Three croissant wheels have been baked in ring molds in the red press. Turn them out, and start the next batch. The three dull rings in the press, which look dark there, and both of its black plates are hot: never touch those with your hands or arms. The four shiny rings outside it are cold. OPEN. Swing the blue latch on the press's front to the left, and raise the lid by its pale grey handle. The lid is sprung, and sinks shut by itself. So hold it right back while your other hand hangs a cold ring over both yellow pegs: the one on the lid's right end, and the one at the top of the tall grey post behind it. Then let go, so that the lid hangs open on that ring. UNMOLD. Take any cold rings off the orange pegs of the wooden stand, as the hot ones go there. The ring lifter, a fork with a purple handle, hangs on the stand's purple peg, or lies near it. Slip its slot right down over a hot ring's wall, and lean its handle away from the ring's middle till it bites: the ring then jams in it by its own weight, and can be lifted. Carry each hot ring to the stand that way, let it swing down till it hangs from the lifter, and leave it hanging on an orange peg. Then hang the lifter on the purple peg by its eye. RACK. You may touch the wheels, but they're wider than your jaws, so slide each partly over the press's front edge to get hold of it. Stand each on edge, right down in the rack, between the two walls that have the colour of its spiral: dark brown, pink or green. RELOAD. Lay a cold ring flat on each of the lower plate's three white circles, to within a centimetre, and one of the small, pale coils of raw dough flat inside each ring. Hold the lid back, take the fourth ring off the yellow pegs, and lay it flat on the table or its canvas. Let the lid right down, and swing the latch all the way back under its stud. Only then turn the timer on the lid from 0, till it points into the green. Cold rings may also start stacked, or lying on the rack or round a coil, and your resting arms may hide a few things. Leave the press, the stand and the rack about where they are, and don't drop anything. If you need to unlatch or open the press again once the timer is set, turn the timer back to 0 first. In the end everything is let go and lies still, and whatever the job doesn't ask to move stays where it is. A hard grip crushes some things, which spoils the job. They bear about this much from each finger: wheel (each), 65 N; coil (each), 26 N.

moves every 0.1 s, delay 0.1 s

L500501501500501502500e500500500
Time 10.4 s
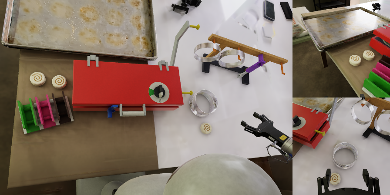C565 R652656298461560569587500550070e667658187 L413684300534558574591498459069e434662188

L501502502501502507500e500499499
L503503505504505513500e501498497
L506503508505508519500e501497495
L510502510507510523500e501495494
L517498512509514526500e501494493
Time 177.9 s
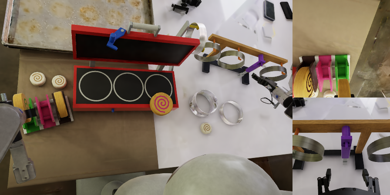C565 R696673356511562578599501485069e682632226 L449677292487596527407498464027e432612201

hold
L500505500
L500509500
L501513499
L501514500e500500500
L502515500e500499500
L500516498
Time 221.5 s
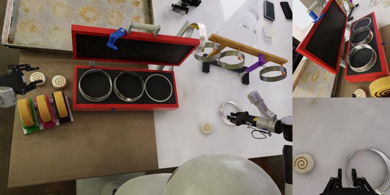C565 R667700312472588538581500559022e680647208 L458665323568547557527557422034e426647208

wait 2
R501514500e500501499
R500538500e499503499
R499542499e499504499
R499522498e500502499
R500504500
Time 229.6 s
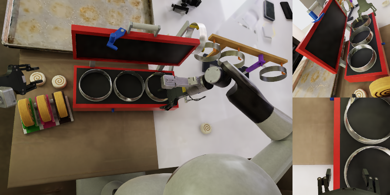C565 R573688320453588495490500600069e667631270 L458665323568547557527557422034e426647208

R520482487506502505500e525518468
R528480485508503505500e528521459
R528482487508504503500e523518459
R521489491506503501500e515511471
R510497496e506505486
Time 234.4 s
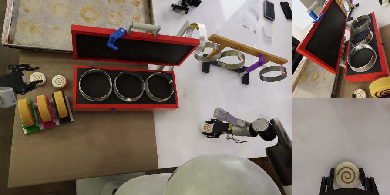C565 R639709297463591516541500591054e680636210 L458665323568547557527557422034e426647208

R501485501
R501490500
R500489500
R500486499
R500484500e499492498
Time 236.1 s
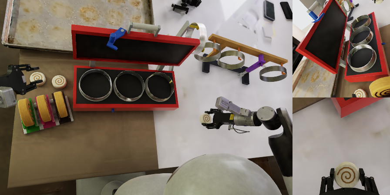C565 R622695311455588517531498595054e681639228 L458665323568547557527557422034e426647208

R442472538506488501500e498506563
R442469533506488500500e493498562
R447469526506489498500e489492556
R454472520506490497500e487487547
R465477514505493497500e487487535
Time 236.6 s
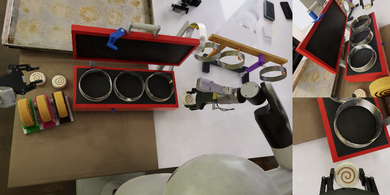C565 R596681324454587516513489599054e678639251 L458665323568547557527557422034e426647208

R479485508503496498500e491491521
R491493504e496496509
R498498501
hold
hold
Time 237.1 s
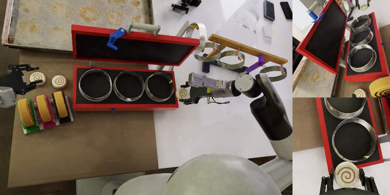C565 R592678325454587516510487599054e673636262 L458665323568547557527557422034e426647208

hold
R496500503499500500500e497498506
R485500510496499500500e490494521
R472500518494499500500e479488537
R462500522493498499500e470485545
R459500523493498498500e465484545
R462500518494499498500e466485537
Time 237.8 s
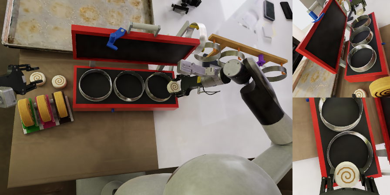C565 R578679333455589506509498600054e666632272 L458665323568547557527557422034e426647208

R475500511497499498500e477490523
R490500505e490496509
R498500502
hold
hold
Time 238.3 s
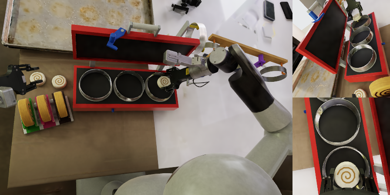C565 R572679336456590504508500600054e658630280 L458665323568547557527557422034e426647208

hold
R500513501e501506500
R500537501e503516500
R501544498499500501500e504519500
R502526496e503512499
R501507498
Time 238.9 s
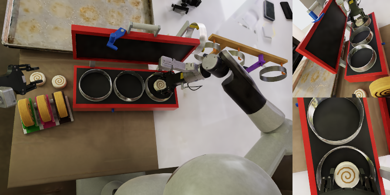C565 R572691336456590503508501600054e659634280 L458665323568547557527557422034e426647208

hold
hold
hold
R501500500500500500516
R501500500500500500516
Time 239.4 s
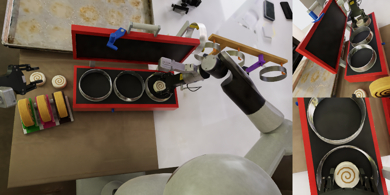C565 R572691336456590503508501600058e659634280 L458665323568547557527557422034e426647208

R501500500500500500512
R500500500
hold
hold
R502496501499502502500e502500498
R507486503496507506500e507501492
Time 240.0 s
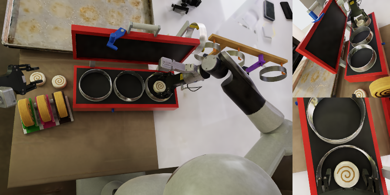C565 R572690336454589503510503599069e662635278 L458665323568547557527557422034e426647208

R516472506492514513500e515502484
R525459509490519519500e521504476
R535447512489522523500e524505469
R541437511489523527500e525506465
R548430509490523529500e524506461
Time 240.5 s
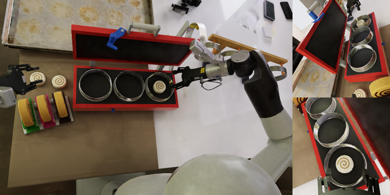C565 R586663339423564506535534587069e671637266 L458665323568547557527557422034e426647208

R554428506492521529500e521506460
R555430502495518527500e517506462
R551437498498514524500e513506467
R542452496499510518500e509504474
R527472496499506511500e505502484
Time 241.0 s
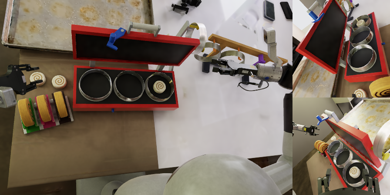C565 R609632340407529523536556574069e678639252 L458665323568547557527557422034e426647208

R511488498500503504500e502501493
R503498500
R500500500
hold
hold
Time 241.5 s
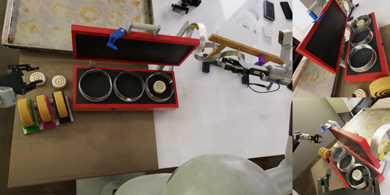C565 R611631339407527525537557574069e679640251 L458665323568547557527557422034e426647208

R499500503498500502500e499500503
R496499511495499508500e497500510
R493501523491500514500e494501520
R493505534488501519500e490504527
R495510543486502522500e487507532
R498516549485504523500e485511534
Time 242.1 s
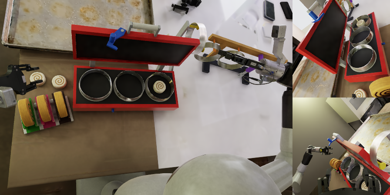C565 R609630355403500524515579559069e675642260 L458665323568547557527557422034e426647208

R501522550485505521500e483514532
R504525545486506518500e484515527
R503524536489506514500e487513520
R502518522494504508500e491509512
R500510509497501503500e496504506
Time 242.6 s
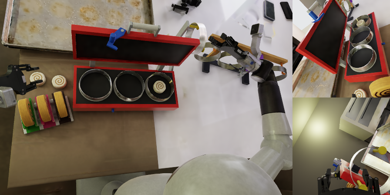C565 R610638372408482534498590543069e669646270 L458665323568547557527557422034e426647208

R500502503
hold
hold
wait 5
L498502503498498499500e500496501
L494508509492493495500e499486504
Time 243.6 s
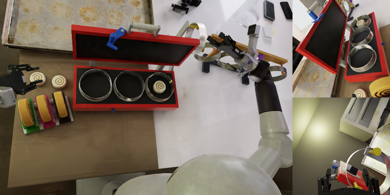C565 R610639373408481534497591542069e668647271 L458665324567546558530554422034e425643210

L489519517484486491500e498475509
L486533523478481490500e499469516
L485547525474479490500e501467525
L486557522472478493500e503471532
L489562516473481496500e505478534
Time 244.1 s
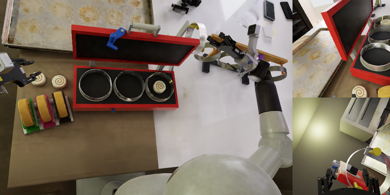C565 R610639373408481534497591542069e668647271 L450681335556556561564517425034e425633217

L494554510479486497500e505487531
L497538504486491499500e504494521
L499517500494497501500e502498509
L500504500
hold
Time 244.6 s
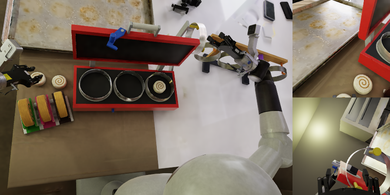C565 R610639373408481534497591542069e668647271 L449696337550566555574500433034e426628226

hold
hold
L500503501500500500536
L500506500500500500536
L500507500500500500525
L499507500500500500508
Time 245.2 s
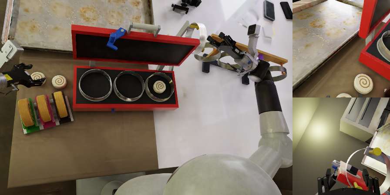C565 R610639373408481534497591542069e668647271 L449698337550566555574500433068e427628227

L499507500
L500507500
L500509500
L499510500
L499511499
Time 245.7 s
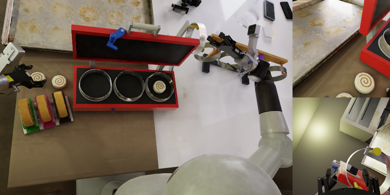C565 R610639373408481534497591542069e668647271 L449702338550566556574500433069e427629228

L499511499
L500510499
L500506500
L500505500
L499506500e499506500
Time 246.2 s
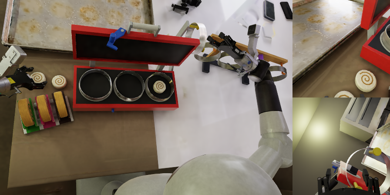C565 R610639373408481534497591542069e668647271 L449705338550566555574500433069e427629229

L499507499e499506500
L499507499
L499505500
L499503500
hold
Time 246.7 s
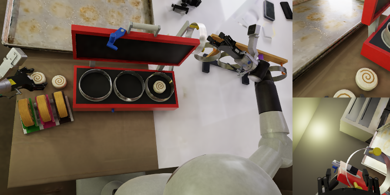C565 R610639373408481534497591542069e668647271 L449708337550567555574500433069e427631230

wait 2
L500500500500499500495
L500500500500500500495
L501500499500500499492
L500500500500500500492
L500501500500500500492
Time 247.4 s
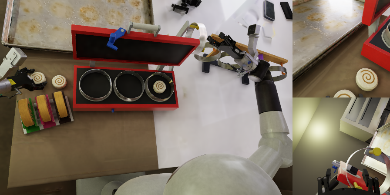C565 R610639373408481534497591542069e668647271 L449707338550566556574500433060e427631230

L500500500500500500492
L500500500500500500492
L500500500500500500492
L500500500500500500493
L500500500500500500495
